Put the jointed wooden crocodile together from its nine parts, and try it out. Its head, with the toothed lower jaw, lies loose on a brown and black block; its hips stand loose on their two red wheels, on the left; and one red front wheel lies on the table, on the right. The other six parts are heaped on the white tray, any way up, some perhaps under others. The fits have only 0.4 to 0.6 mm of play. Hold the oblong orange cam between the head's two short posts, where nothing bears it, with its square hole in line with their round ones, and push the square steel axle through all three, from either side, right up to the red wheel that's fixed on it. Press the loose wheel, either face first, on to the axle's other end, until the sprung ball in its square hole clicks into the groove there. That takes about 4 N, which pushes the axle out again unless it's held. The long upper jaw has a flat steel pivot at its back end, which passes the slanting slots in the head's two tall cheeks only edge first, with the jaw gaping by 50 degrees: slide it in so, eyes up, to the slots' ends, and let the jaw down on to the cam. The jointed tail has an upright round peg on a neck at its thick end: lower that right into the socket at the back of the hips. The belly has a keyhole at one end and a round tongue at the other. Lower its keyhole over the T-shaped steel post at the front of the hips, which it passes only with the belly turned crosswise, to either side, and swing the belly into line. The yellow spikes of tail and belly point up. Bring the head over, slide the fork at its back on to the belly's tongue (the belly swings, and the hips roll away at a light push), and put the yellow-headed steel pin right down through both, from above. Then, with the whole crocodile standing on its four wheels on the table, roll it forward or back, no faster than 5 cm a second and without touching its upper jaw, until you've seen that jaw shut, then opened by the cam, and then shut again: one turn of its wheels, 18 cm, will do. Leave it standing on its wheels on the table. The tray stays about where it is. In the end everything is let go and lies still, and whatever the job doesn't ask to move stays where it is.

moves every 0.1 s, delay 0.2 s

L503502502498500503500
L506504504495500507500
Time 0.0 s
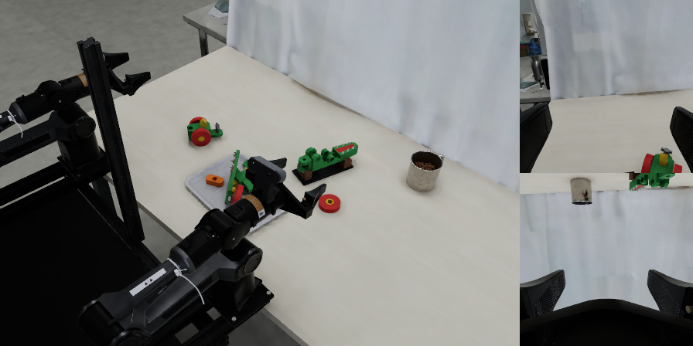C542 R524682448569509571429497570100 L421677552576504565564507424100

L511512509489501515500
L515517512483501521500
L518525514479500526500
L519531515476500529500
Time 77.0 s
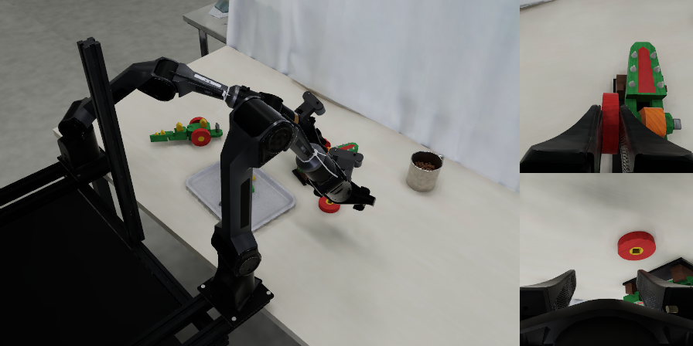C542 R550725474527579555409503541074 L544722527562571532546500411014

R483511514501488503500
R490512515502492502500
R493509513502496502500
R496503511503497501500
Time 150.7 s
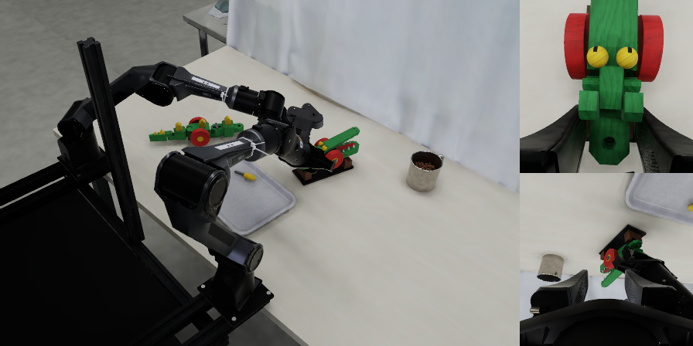C542 R530692475538573557415503553031 L534722512545587519543498410040

R507429558508470455490 L496477558499515494490
R494441568504464452500 L485495566500514495490
R483455575500461451500 L477504567500512495490
R467474577498460454500 L470506561501509495490
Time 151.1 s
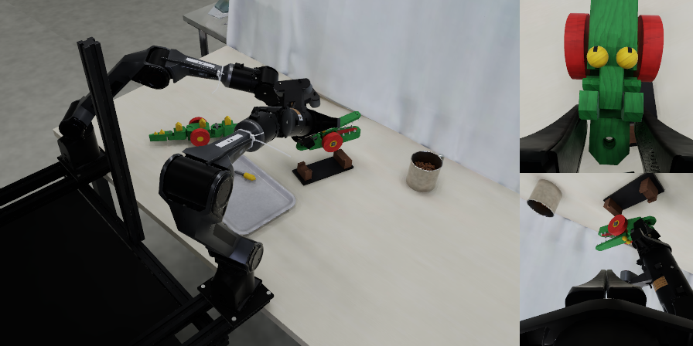C542 R533672491544549575412538527000 L531719528547587511530496405040

R457486576498459456500 L467504555502507493490
R447500570498459461500 L466502548504505493490
R441509565498459464500 L465503545505502493490
R436519557498460469500 L470502537505500494490
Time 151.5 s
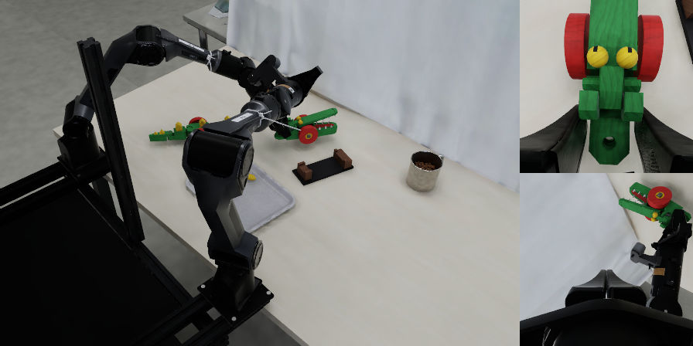C542 R522667515526536590437577488000 L516729549546589506521496402040

R432526551498460473500 L474502530504499495490
R430534542498461476500 L479498520503499496490
R429538536498461479500 L479500512501498498490
R429544528498462481500 L482499505
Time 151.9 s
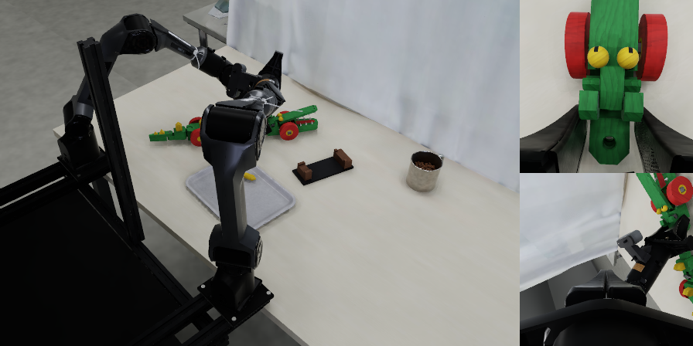C542 R502675533496536593475590464000 L505733558548587509519500402040

R430548522498462483500 L484498501
R432553515498463486500 L489497500
R435556510497464488500 L494497500
R443554506497468490500 L498497500
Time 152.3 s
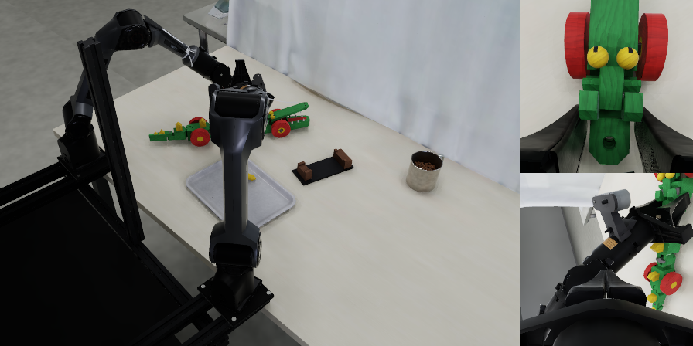C542 R480691541466543584510590457000 L500733559549587510520500402040

R450551503498471492500 L499497500
R461543502498477495500 L499497500
R469536501499482497500 L499497500
R476530505498488499500 L499497500
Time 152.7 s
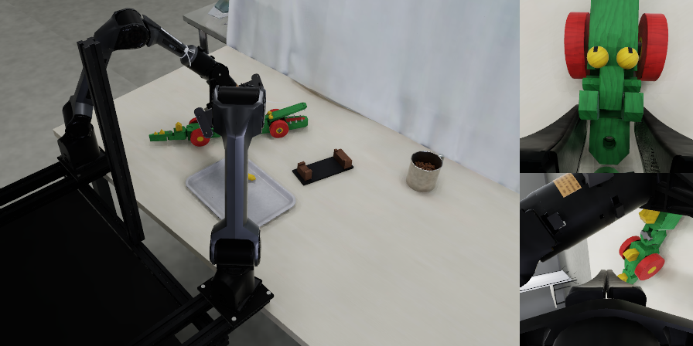C542 R462710543445551566534586462000 L500733559549587510520500402040

R481526509498492500500 L500497500
R486520512498497501500 L500498500
R490515513497501502500 L501498500
R493509509498502502500 L501498500
